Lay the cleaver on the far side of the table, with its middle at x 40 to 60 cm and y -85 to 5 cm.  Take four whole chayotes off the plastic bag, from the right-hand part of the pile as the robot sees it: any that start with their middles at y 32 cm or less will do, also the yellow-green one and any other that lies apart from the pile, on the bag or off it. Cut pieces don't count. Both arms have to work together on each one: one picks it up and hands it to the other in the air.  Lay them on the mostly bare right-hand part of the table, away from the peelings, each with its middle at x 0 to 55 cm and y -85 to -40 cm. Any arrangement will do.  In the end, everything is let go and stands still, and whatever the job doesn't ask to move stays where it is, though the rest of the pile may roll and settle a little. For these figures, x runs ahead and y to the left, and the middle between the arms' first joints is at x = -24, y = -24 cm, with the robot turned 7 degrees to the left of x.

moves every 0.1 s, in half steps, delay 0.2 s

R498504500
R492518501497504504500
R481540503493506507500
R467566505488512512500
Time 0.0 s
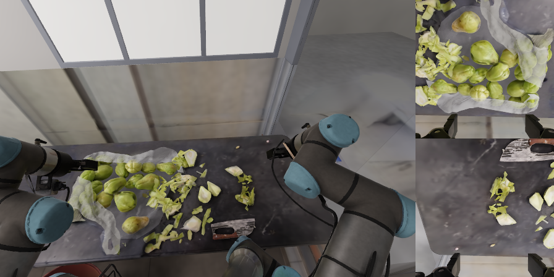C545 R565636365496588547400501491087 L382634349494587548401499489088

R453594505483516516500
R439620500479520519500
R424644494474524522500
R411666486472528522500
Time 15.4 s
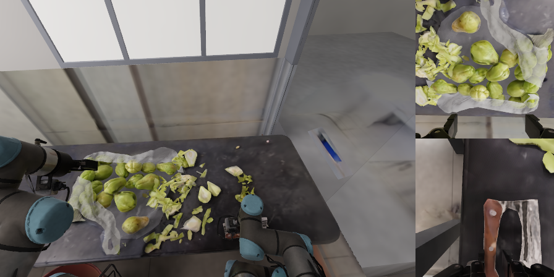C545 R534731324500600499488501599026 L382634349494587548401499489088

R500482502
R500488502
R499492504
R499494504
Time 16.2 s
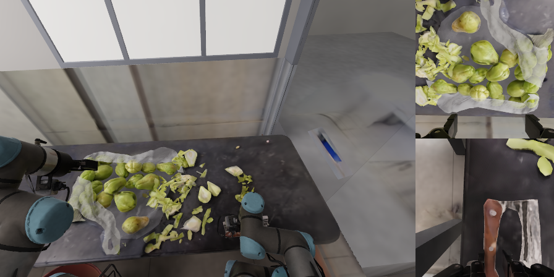C545 R534728324500600500488500599026 L382634349494587548401499489088

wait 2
R501496506
R500484522500502500490
R502466549500504500490
R501444585500508500490
R499426621500510500490
R494414661500514500490
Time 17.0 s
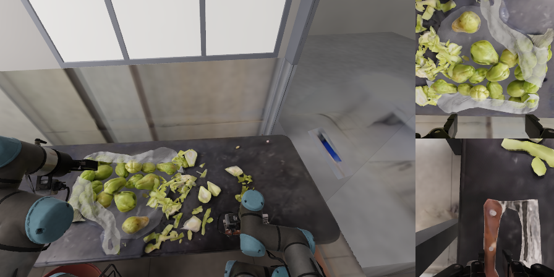C545 R534725328500600500489500599026 L382634349494587548401499489088

R488408699500516500490
R481412732500518500490
R472422761500518500490
R475446709500514500490
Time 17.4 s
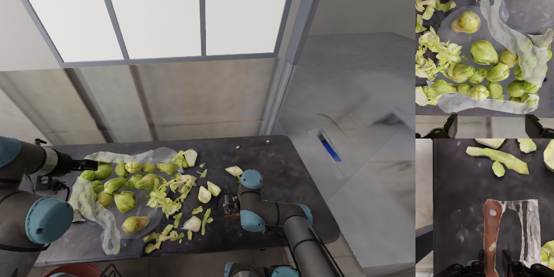C545 R534714348500600500495500600026 L382634349494587548401499489088

R466462723500516500490
R454482738500516500490
R440500764500520500490
R448508712500516500490
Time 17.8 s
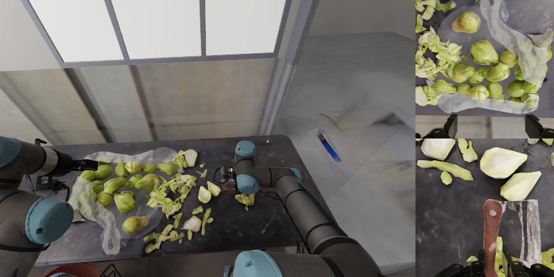C545 R530708376500600500501500600027 L382634349494587548401499489088

R437528719500516500490
R428548719500516500490
R415568729500518500490
R431560679500514500490
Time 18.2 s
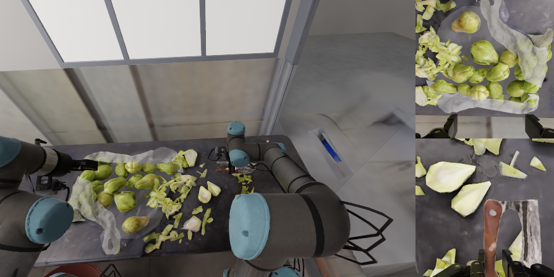C545 R523709404500600500508500600027 L382634349494587548401499489088

R426572672500514500490
R424582660500514500490
R421590653500514500490
R423594638498512500490
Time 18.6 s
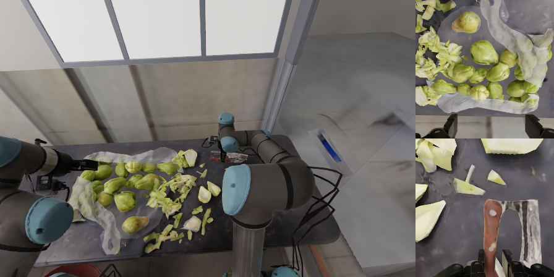C545 R514717427500600500515500599027 L382634349494587548401499489088

R431586613498510500490
R449568581498508500490
R465544551
R481526529
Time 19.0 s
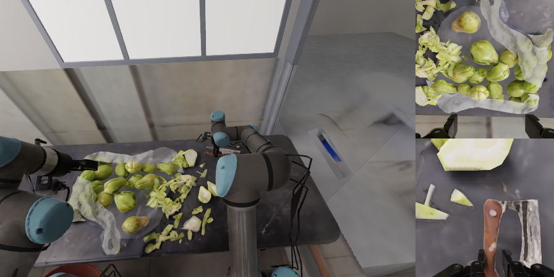C545 R505727443500600500520500598027 L382634349494587548401499489088

R490514515
R495506505
R498504502
hold
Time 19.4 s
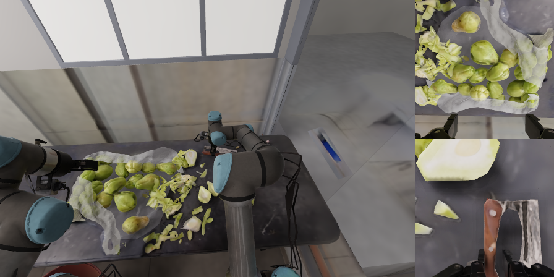C545 R503730447500600500521500598027 L382634349494587548401499489088

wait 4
L502506502500502500500
L507524507495508503500
L514552514493518507500
L521586522486530510500
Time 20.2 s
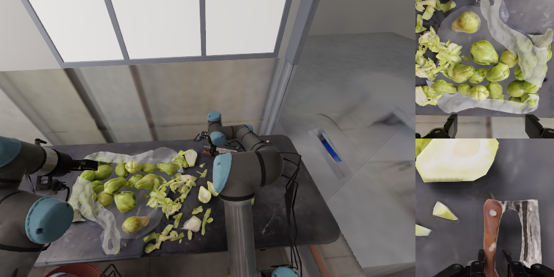C545 R503731447500600500521500598027 L382634349494587548401499489088

L530622527482544513500
L536654526479556515500
L541684523475566516500
L542708513473576516500
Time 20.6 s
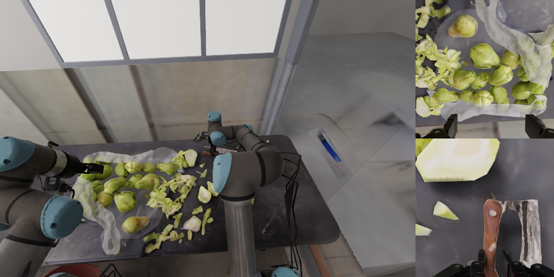C545 R503731447500600499521500598027 L385645352496590544400494503088

L543726499471582516500
L543738483471588516500
L542742466472592512500
L539740447474592510500
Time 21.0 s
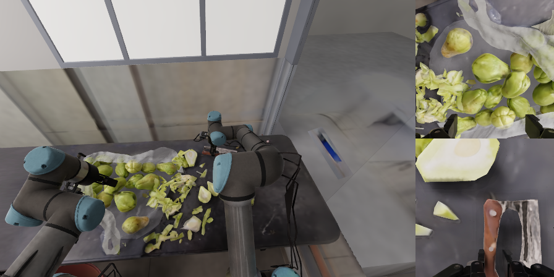C545 R503731447500600500521500598027 L390670353502594533407490535088

L535730433475590506500
L531714420477586502500
L526694413480582501500
L522670410484574497500
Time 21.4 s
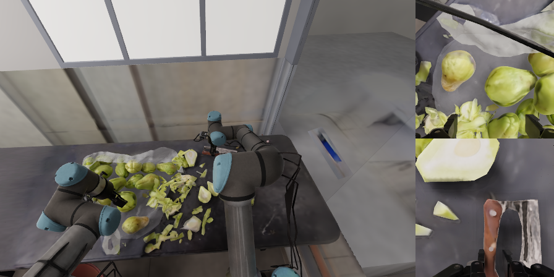C545 R503731447500600500521500598027 L395699348509597521427492568088

L518644416486564496500
L514614425488552496500
L509582443492538497500
L506552462494524497500
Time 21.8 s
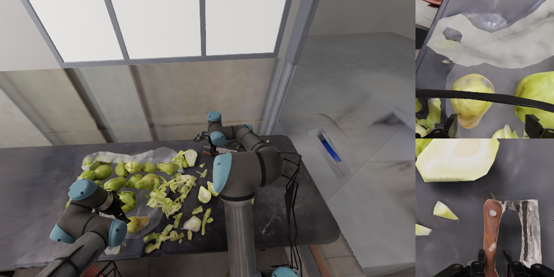C545 R503731447500600500521500598027 L398718337514598511451498587088

L502530478496514499500
L500514488498506500500
L499508494
L501504496
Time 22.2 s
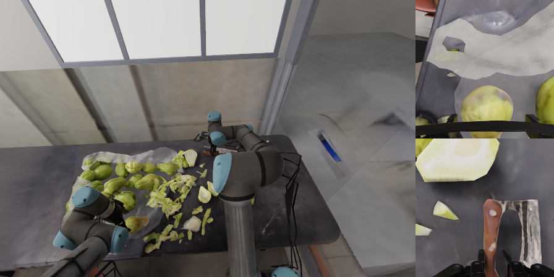C545 R503731447500600500521500598027 L398724333516599507460500591088

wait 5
R500504500 L500502500
R500506500 L500506500
R500514500 L502514502
R500522500 L502520502
R500528500 L504528503
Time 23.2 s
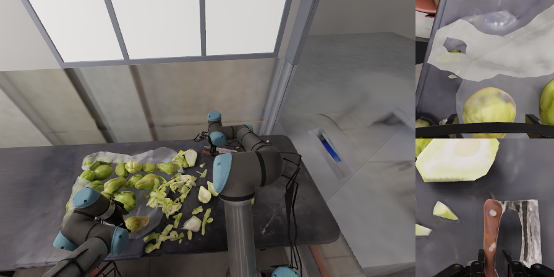C545 R503731447500600500521500598027 L399725333516599507460500592088

R500534498 L504532503
R500534498 L504534503
R500532498 L506536503
R500526498 L506536503
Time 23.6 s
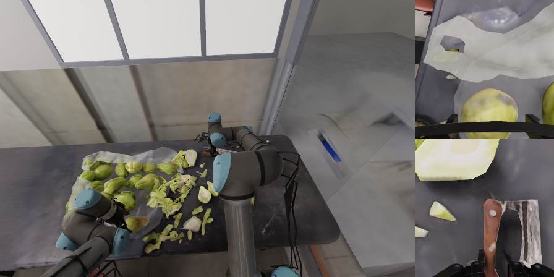C545 R503734447500600500521500598027 L399729333516599507460500592088

R500520498 L506536503
R500514498500500500515 L506536501
R500510498500500500515 L506536501
R500508498500500500515 L504530501
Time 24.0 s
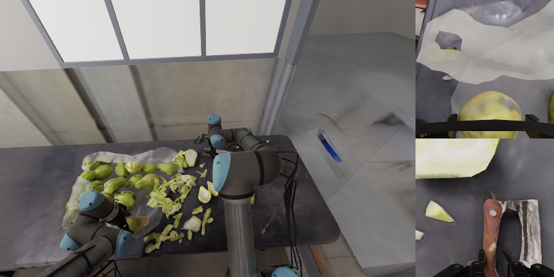C545 R503737447500600500521500598027 L400733333516599507460500592088

R500506498500500500515 L502524500
R500502498500500500513 L502516502
R500498498 L500510502
R500488498 L500506502500500500460
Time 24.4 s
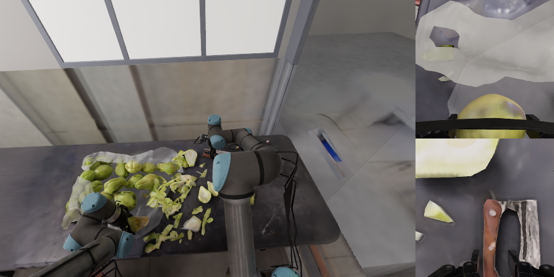C545 R503737447500600500521500598041 L400736333516599507460500592088

R500478498 L500504500500500500460
R500468498500500500540 L500502500500500500460
R500460500500500500540
R500454502500500500540 L498498498500500500460
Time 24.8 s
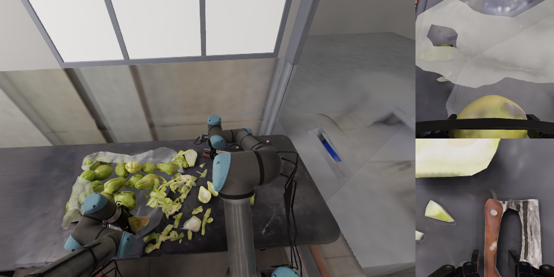C545 R503737447500600500521500598042 L400737333516599507460500592084

R499454504500500500540 L498498498500500500460
R499462504502500500532 L498498498500500500460
R499462504502500500517 L498496498
R500464502502500500505 L500494500
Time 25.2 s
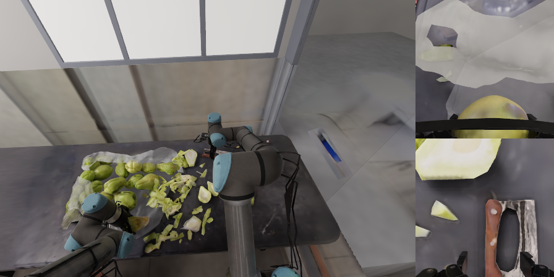C545 R503732447500600499521501598082 L400737333516599507460500592084

R500468502502500500506 L500494500
R500464502 L500486502
R500460502 L500480502
R500456502 L499474504
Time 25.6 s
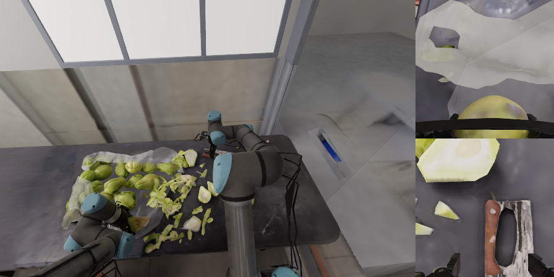C545 R503729447500600500521500598087 L400737333516599506460501592084

R500454502 L500470502
R500454502 L500468502
R500454502 L502466502
R500460502 L501470504
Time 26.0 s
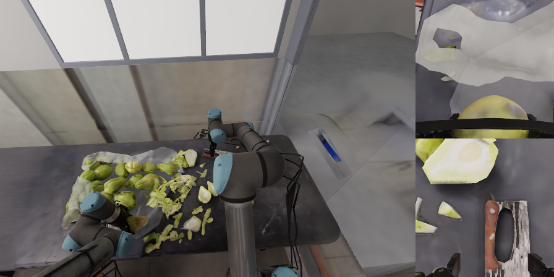C545 R503725447500600500521500598087 L400734333516599506460501592084

R500466502 L501476504
R500474502 L501482504
R500482502 L501490504
R500486502 L502494502
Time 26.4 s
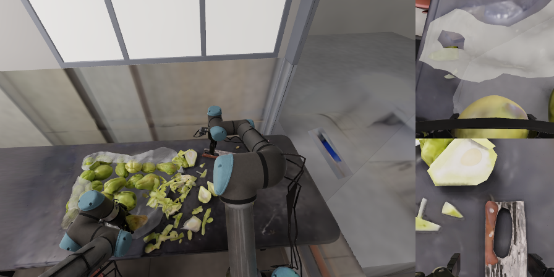C545 R503721447500600500521500598087 L400730333516599506460501592084

R500490502 L502496502
R500492502 L502496502
R500494502 L502498502
L500498502
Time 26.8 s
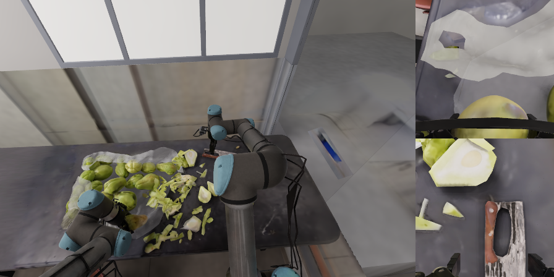C545 R503720447500600500521500598087 L400730333516599506460500592084

hold
hold
hold
hold
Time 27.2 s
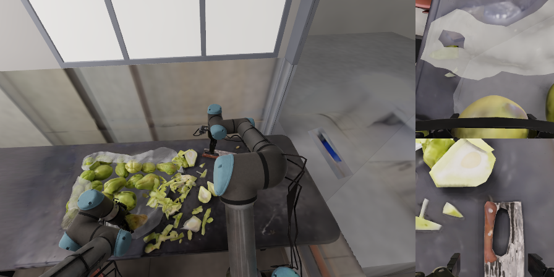C545 R503719447500600500521500598087 L401729334516598507460500592084

L516494515500504498490
L565476549503514494490
L641452593504530488490
L736424633505548481490
L713434613505542483490
L785418617505554479490
L720440578503540482490
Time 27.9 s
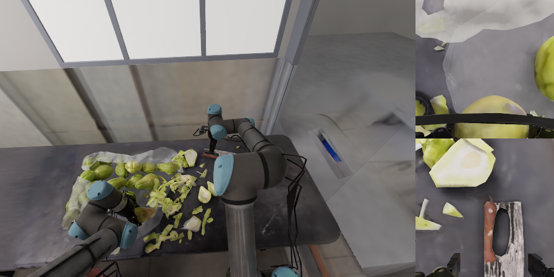C545 R503719447500600501521499598087 L421722347523597506475500597084

L790426571502550478490
L726444544501538484490
L791432528499548480490
L725450514500538486490
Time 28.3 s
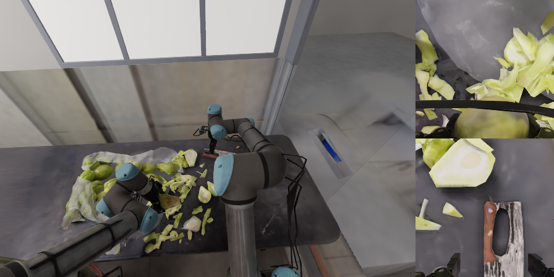C545 R503719447500600500521499598087 L452714356532595502493500600084

L768442494499544484490
L702458488498532488490
L715456474498534486490
L681464470498530488490
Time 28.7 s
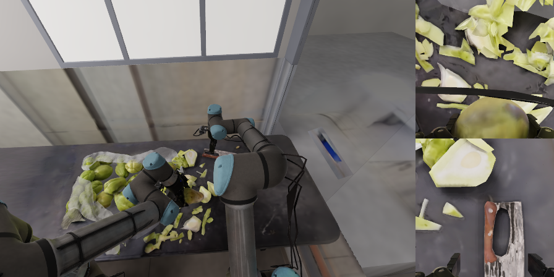C545 R503719447500600500521500598087 L478708358537593497508500600084

L634474473497522491490
L588484480499514494490
L549492488498508498490
L526498492
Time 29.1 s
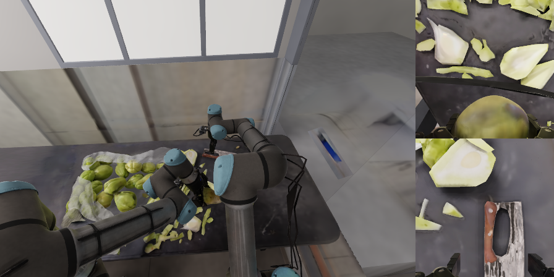C545 R503719447500600500521500598087 L497704355541591492519500598084

L513500496
L507502497
hold
hold
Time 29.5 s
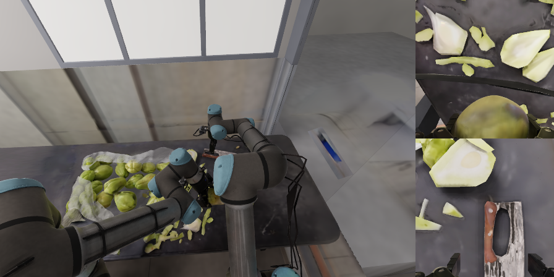C545 R503719447500600500521500598087 L500703354541591491521500598084

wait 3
R503494494
R509478479499500504500
R522456453499500508500
R533426420498500514500
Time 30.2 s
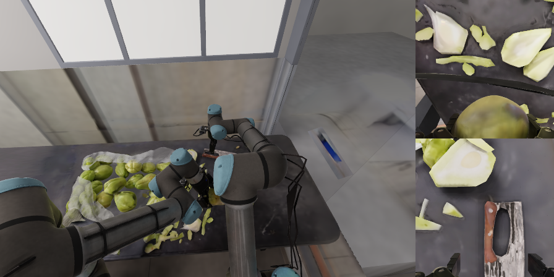C545 R503719446500600500521500598087 L501703354541591491521500598084

R543402385499500518500
R551384348500500522500
R552376312502500527500
R551378281501500529500
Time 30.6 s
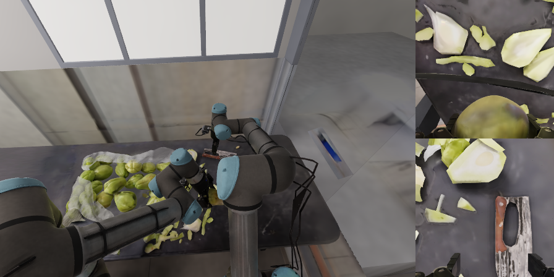C545 R507710436494600499521502598087 L501704354541591491521501598084

R537410322502500523500
R531422304504500525500
R521436291504500525500
R515446265506500527500
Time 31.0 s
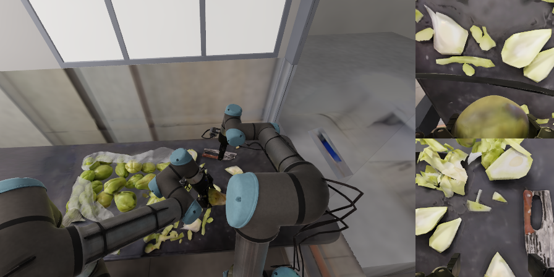C545 R513697413484599500521503598087 L500704354541591491521501598084

R506462250507500530500
R496484248509500530500
R486504261512500528500
R480522286512500526500
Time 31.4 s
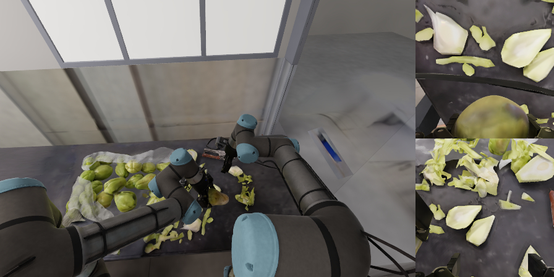C545 R514690385472596502521504598087 L500703354541591491521500598084

R475532318510502524500
R477536354509502520500
R480530396506502513500
R486522433505500509500
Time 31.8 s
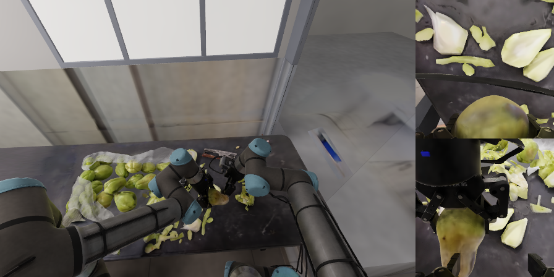C545 R512693358461592507521501598087 L500703354541591491521500598084

R492514462
R495508481
R497504491
R499502496
